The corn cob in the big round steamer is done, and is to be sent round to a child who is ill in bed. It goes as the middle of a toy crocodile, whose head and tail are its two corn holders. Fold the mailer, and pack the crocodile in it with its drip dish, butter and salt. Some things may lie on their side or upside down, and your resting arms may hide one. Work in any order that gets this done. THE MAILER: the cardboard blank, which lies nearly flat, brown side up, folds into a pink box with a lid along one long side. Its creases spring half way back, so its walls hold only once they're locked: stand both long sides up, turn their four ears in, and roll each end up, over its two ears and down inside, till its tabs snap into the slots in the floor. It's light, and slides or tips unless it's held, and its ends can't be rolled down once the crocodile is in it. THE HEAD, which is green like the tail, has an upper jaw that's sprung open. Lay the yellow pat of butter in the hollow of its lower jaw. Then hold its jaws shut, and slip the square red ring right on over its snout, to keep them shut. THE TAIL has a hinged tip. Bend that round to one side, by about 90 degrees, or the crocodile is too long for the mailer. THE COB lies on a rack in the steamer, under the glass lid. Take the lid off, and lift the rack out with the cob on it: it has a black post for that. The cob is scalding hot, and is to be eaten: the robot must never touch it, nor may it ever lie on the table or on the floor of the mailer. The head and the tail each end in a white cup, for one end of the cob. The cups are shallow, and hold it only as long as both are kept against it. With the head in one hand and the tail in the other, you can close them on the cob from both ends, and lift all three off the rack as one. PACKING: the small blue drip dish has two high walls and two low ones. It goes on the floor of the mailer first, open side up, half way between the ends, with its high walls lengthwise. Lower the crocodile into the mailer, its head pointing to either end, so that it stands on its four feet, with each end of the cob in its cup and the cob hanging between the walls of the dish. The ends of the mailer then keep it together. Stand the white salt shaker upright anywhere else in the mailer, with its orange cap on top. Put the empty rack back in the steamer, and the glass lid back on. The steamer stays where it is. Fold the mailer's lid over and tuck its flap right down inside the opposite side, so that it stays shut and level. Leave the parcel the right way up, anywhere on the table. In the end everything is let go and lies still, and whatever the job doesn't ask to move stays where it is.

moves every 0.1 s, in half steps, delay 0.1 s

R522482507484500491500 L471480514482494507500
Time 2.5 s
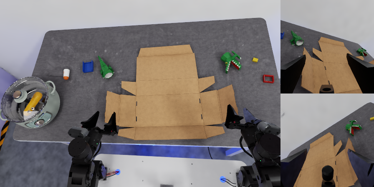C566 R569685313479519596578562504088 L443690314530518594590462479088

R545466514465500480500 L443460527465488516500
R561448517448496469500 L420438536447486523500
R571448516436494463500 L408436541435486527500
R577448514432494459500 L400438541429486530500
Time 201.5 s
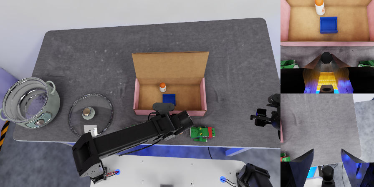C566 R599697305506591540597504478058 L506716313499587550600504495020

L502546504
L502538504
L500518504
L500506504
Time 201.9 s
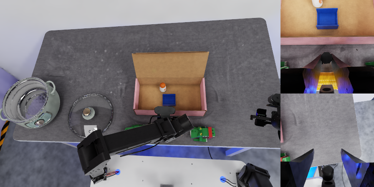C566 R599697305506591540597504478058 L506725314499587550600504495020

L498498504
L498498502
hold
L496498502
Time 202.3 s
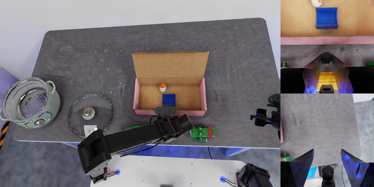C566 R599697305506591540597504478058 L507725314500586550600503494020

L496498502
L496498502
L496500502
L496500502
L496498502
L496498502
L496498502
R474508497496476498500 L496498502504500502540
R448516495494454496500 L496498502504500502540
R421526490492430496500 L496498502502500502532
R409530491490418497500 L496500500502500502512
R403532489490408499500 L496466500500502504500
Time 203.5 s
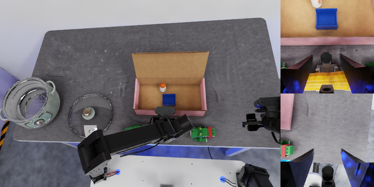C566 R585701305493593536599501517058 L507725314500586551600503494059

R403532489492406498500 L496430500498506506500
R401532487494404498500 L480424497487536521500
R399530487496404500500 L459444490474564535500
R401530489496406502500 L429474480466586540500
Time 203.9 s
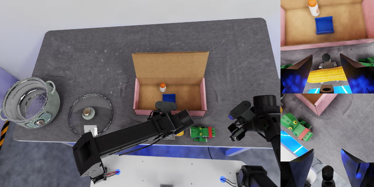C566 R565707302477595521570501571058 L505712314501589545596511476059

R405530489498410502500 L412490472462596534500
R413526488498420504500 L400498467465602522500
R421522490498428504500 L396502465469604514500
R436526493500446506500 L398504465476604499500
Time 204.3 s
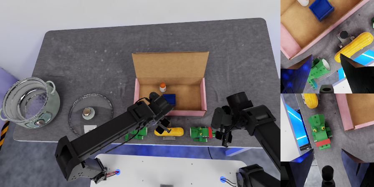C566 R549712300470595506529503596058 L489711309506597524570513430059

R450530493500460506500 L400506465481602487500
R472520493498478504500 L418512470491594478500
R488506495498492502500 L439516473497586474500
R494500494 L477530481501568478500
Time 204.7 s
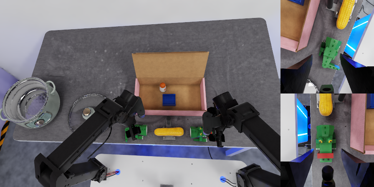C566 R541717299468595500507503600058 L469712304522597507521502402059

R496500494 L503540486503552482500
R498500494 L514526493503530486500
R498500494 L510508495501512490500
R498500494 L508498496500504494500
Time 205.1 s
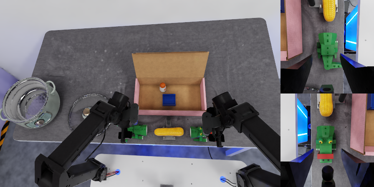C566 R541717299468595500507503600058 L467718302531595501494504400059

R498500494 L506498492
R498500494 L504498492
R498500496 L504498492
R498500496 L504498492
L504498492
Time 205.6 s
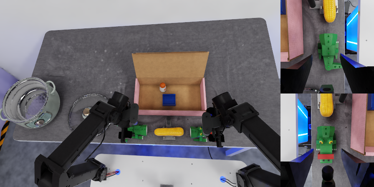C566 R541716299468595499507503600058 L467718302532595502494504400059

L504498492
L504500494
L502500496
hold
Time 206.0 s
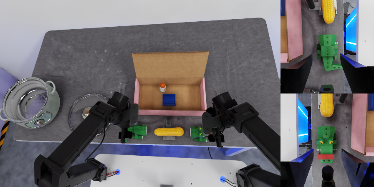C566 R541716299467595499507503600058 L468717302533594501493503400059

hold
R492514498 L504518496
R484526499500498500500 L506534494
R482534501 L510538497
R484530505 L512530501
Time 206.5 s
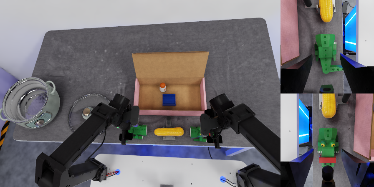C566 R538721298467595497505505600058 L468722300533595499492502400059

R488526505 L510524503
R492520506 L508518502
R494518506 L508514502
R494516506 L506512502
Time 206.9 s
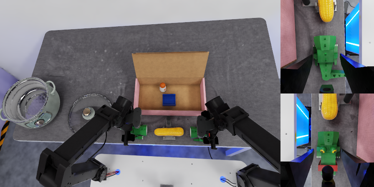C566 R536724298467594497506505600058 L469726300533594500492502400059

R496516504 L506514502
R496516504 L504514502
R496516504 L504512502
R500512506 L504508502
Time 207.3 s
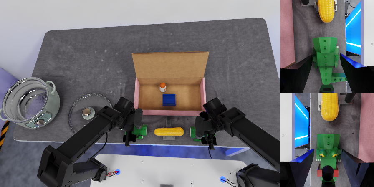C566 R535727298467594497505505600058 L470728300533594500492502400059

R502506506 L502504502
R504502506
R504502504
R504502504
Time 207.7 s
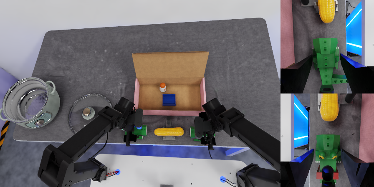C566 R535728298466594498505505600058 L471729300533594500492502400059

R504502504
R504502504
R504502504
R502502504
hold
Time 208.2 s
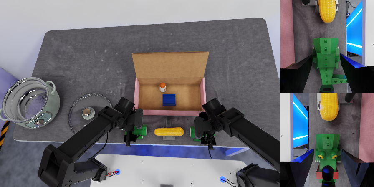C566 R535728298467594498506504600058 L471729300533594500493503400059

R502500502500500500460 L500500500500500500460
R502500500500500500460 L500500500500500500460
R500500500500500500460 L500500500500500500460
R500500500500500500464 L500500498498500500465
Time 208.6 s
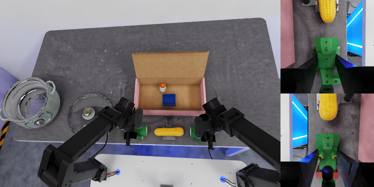C566 R535728298467594498506504600038 L471729301533594500493503400036

R500500500500500500464 L500500498498500500465
R500500500500500500464 L500500500500500500464
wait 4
R490498503 L514500495
R478496505 L528498491500496498490
R470494506500498500490 L536496490500494498490
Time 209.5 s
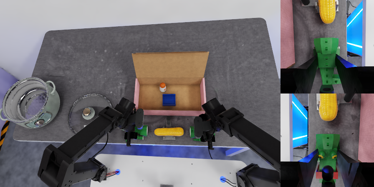C566 R534728298467595498506504600038 L472729300533594501493503400036

R470494506 L534496492500494498490
R470494506 L532496496
R470496506 L530496498
R472496505 L528496501
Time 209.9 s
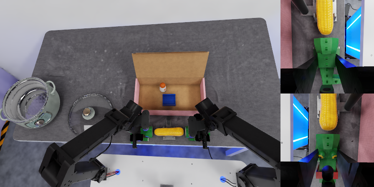C566 R528728299468595497505505600038 L478729298533594501495503400036

R476498505 L524496503
R478498505 L522496503
R480498505 L520496501
R480496505 L518496501
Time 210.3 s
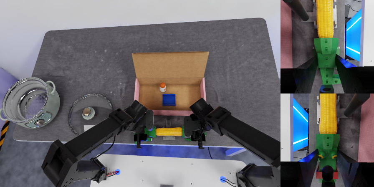C566 R525728299468595497505505600038 L482729298533594501496503400036

R480496505 L518496503
R484496505 L516496503
R490496505 L512496503
R492496504 L508496502
